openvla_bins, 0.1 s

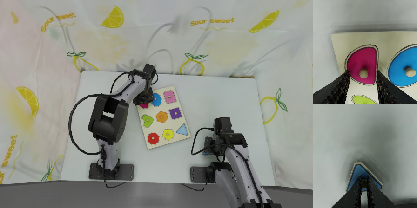R 256 212 869, -3 33 94, 97 22 -5, 9. L -67 -9 950, -2 37 93, 97 -21 11, 42. Camera 910, 2 -36 -93

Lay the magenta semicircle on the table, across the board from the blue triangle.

128 129 130 128 128 129 0 128 129 131 128 128 128 112
